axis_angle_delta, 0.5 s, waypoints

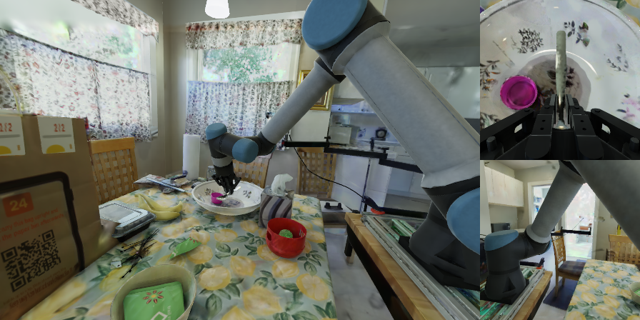R 583 -321 91, -11 -42 -90, -96 26 0, 12. Camera 426 452 395, 15 -97 -21, -98 -16 7

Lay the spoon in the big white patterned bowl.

position: -0.4 -1.1 -3.9; gripper: 0.0
